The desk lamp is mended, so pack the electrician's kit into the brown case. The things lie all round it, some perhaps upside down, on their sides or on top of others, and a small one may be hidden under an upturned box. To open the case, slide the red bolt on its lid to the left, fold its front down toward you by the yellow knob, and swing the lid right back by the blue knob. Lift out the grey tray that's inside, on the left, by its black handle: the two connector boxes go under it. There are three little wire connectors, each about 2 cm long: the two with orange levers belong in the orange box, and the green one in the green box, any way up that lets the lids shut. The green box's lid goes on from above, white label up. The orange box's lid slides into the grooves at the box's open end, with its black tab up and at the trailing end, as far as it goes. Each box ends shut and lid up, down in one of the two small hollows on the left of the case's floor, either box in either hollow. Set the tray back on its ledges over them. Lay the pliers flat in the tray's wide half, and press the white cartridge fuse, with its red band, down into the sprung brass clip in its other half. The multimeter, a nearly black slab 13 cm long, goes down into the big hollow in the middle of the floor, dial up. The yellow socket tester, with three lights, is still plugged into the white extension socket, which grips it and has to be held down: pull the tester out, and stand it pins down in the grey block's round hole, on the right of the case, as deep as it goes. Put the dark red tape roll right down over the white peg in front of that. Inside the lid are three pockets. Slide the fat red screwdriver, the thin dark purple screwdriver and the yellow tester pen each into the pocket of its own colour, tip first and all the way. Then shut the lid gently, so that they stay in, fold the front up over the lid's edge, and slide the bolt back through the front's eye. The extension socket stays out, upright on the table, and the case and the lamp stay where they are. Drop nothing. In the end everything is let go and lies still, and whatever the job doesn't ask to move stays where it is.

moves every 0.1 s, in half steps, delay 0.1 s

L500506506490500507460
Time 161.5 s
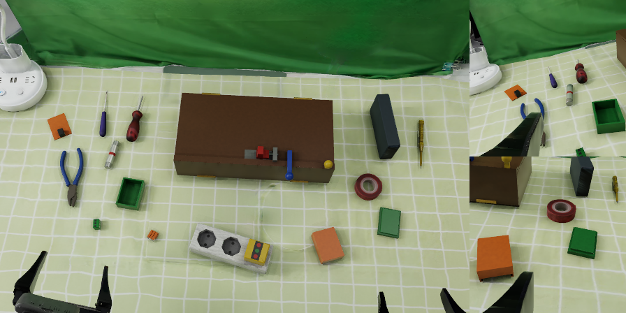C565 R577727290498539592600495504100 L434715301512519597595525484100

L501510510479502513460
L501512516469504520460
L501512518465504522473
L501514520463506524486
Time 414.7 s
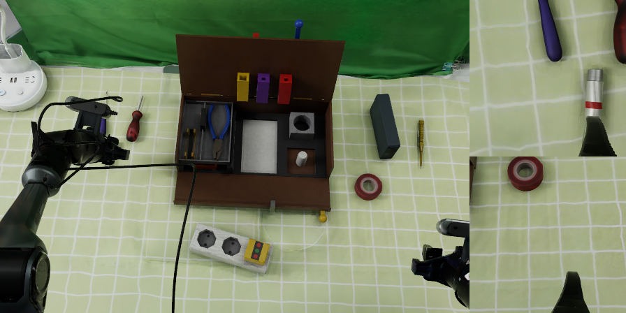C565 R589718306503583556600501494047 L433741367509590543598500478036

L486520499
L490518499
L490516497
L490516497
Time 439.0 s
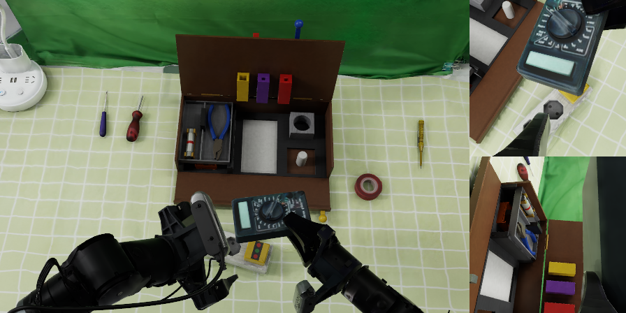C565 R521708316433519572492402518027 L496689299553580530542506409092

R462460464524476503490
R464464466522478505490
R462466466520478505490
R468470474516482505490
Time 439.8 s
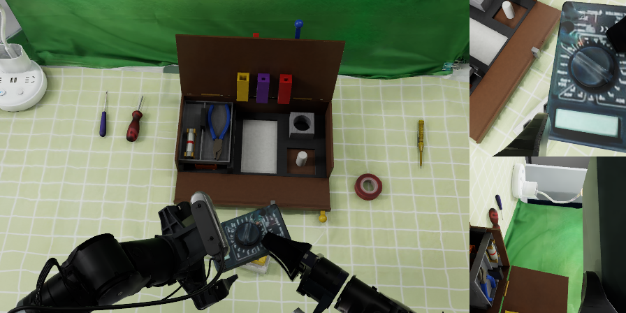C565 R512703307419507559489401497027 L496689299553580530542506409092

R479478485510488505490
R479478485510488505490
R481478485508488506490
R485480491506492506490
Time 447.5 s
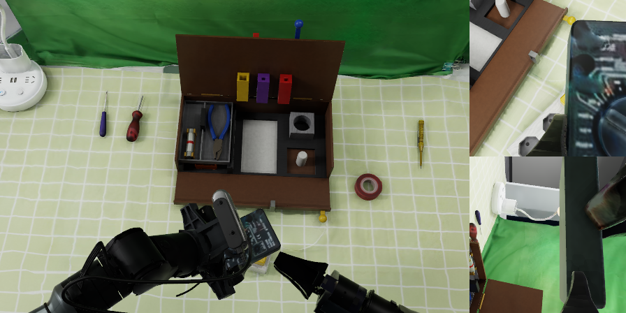C565 R517699298414500552493401489041 L502701304553580529542505409072

R500506502
hold
hold
hold
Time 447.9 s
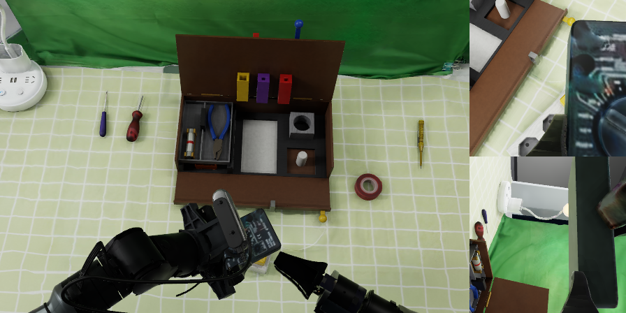C565 R517700298415502552492401490041 L502701304553580529542505409072

hold
hold
hold
hold
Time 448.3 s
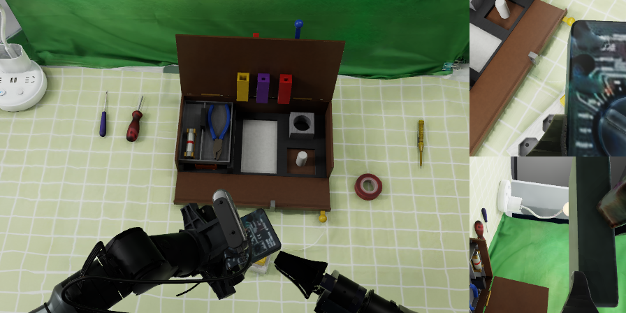C565 R517700298415502552492401489041 L502701304553580529542505409071

R518502503492510502500 L505514526500488500490
R538506506486524503500 L509528552498476500490
R550510507480532505500 L512538571496466500490
R559514511476536507500 L509540582498460500490
R549512509480528507500 L506532570498466500490
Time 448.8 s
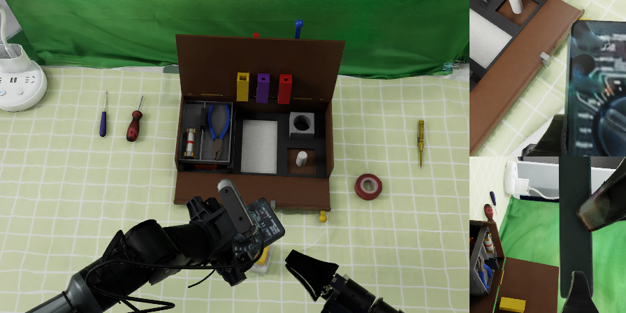C565 R523701299422504562492400497041 L504706311549581533552503415072

R549510509480526509500 L506530570500466500490
R548510507479528511500 L506532574498464500490
R544508506481526511500 L506528566500468500490
R546510507479526511500 L506530570500468500490
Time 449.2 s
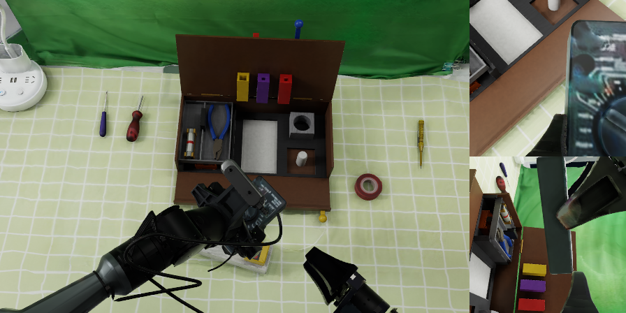C565 R532703300434509575499401511041 L507713324541582541569502428072

R550510507479526513500 L506532574498466500490
R542508506481522513500 L506526566498468500490
R544510506481524515500 L504528568498468500490
R552510507479528517500 L504532574500464500490
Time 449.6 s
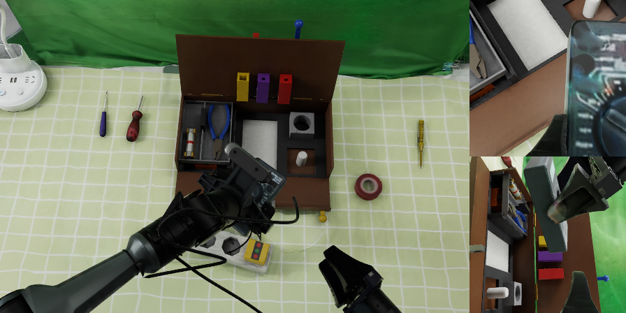C565 R538705301442513581506402519041 L509718333534582545579500439072

R546510507483524515500 L502528564500468500490
R546510505481524515500 L500530566498466502490
R548510505481526517500 L500532572498464502490
R544508506483524515500 L498526564498468502490
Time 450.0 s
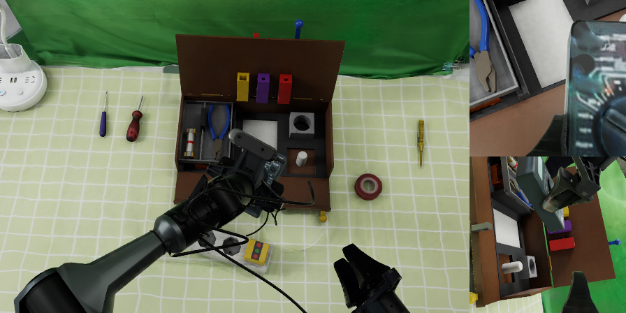C565 R546707302454517587519406529041 L512725345526583550590498456071

R544506506483524517500 L494530564496466504490
R546506505481526519500 L494532568496464504490
R540502506483522517500 L493528560496468504490
R536498506485522517500 L491534563496468504490
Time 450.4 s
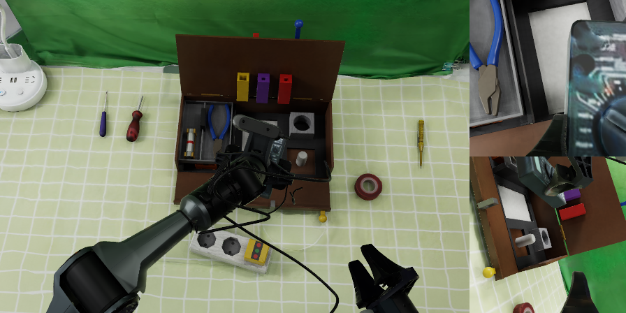C565 R552709303463523590530411535041 L514730355518584552596498471071

R534494506485522519500 L492538567496468506490
R536494506485522519500 L492540569498468506490
R536496504483524521500 L490546567498472506490
R538496504483526521500 L489550563498476504490
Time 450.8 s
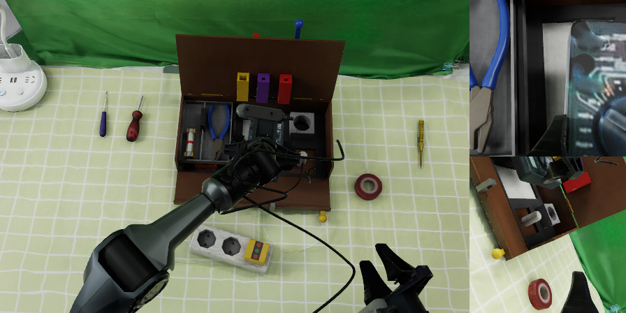C565 R559711304473531591543419540041 L516739367509585552599497488071

R532494504485522519500 L487540551498482504490
R534496504483526521500 L484538541500488504490
R538496506481530523500 L486536537500492504490
R542498506477532525500 L487520525500494504490
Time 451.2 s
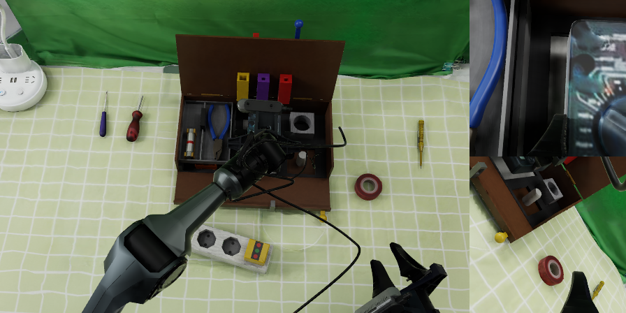C565 R565712304482538591558429541041 L516748375505586552600498494071

R542502506475534525500 L487506513500496504490
R540504504473534526500 L486494503
R538504504471534526500 L488490501
R536504504471534526500 L488490501
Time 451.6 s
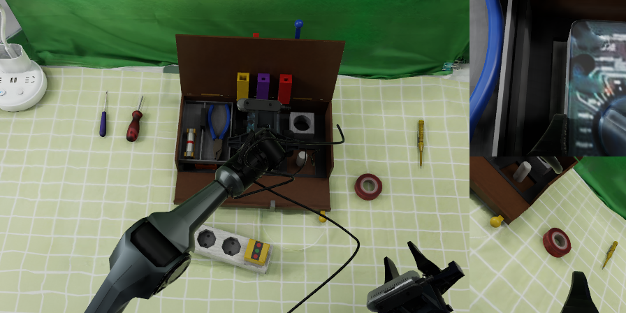C565 R570713305491548587573444539041 L516750376505585552600498495071

R536504504473534524500 L488490501
R538504504475534523500 L488492501
R538502504475534523500 L492492500
R538502504475534525500 L494494502
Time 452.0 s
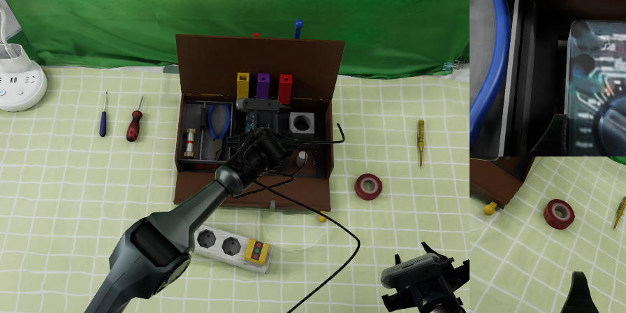C565 R576715305499561579587461531041 L515750376503586551600499496071

R536502504475534527500 L496494502
R536504502477534527500 L498494502
R534504502479532525500 L498496502
R522500501485524519500
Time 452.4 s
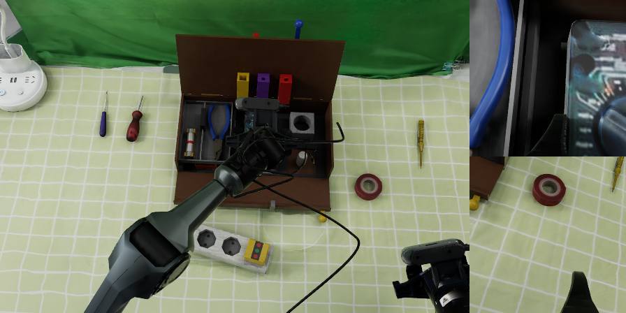C565 R582717306504572569596478517041 L514749376503586551600499496071

R520498501487520517500
R520498503489520515500
R520498503489520515500
R516498501491516513500
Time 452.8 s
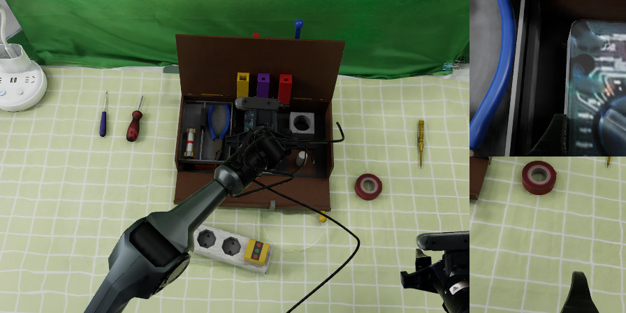C565 R585718306505578563599488507041 L514749376503586552600499496071

R516496501493516512500
R518496501493516514500
R518498503491516515500
R512496501495510510500
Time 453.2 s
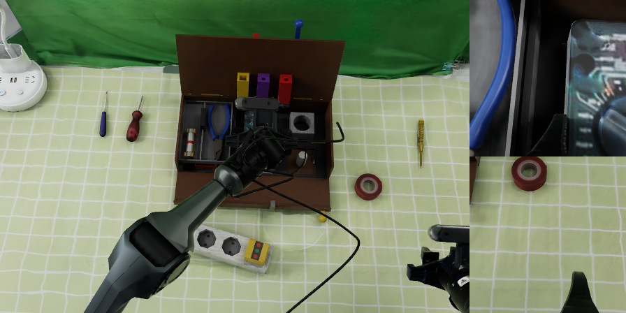C565 R588718306504581558600497497041 L514749376503586552600499496071

R506494502496506504500
R504494500
R504492500
R504494500
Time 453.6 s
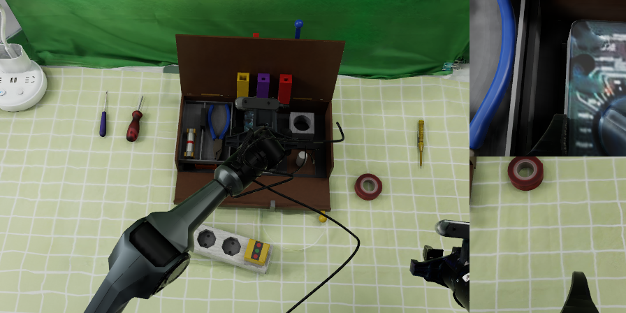C565 R589719306503582557600501494041 L514749376503586552600499496071

R502494500
R502494500
R502496500
hold
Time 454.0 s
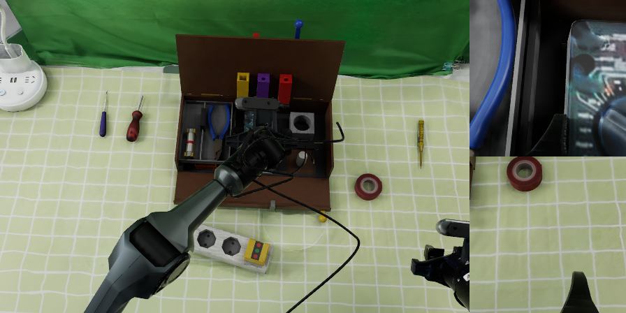C565 R589718306504582556600500493041 L514749376503586552600499496071

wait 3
L500506500
L500514500500502502490
L500516500
L502516500
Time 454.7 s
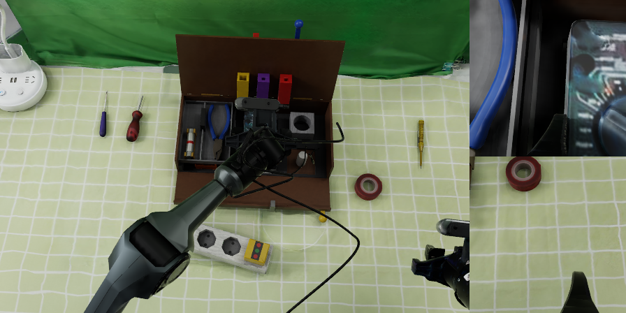C565 R589718306504583556600500493041 L514749376502586551600500496071

L502514500
L504514500
L504514500
L504514502
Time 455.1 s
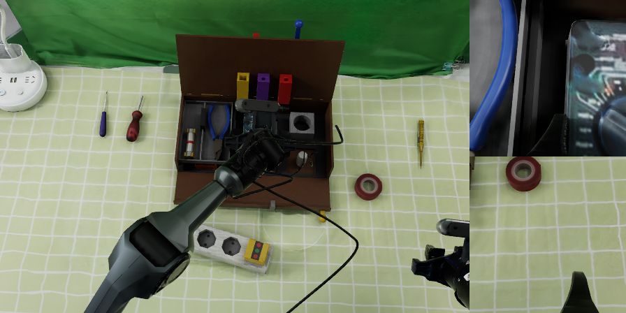C565 R589718306504583556600500493041 L514751376502586551600501495071

L504518502
L504522500
L504522500
L502518500
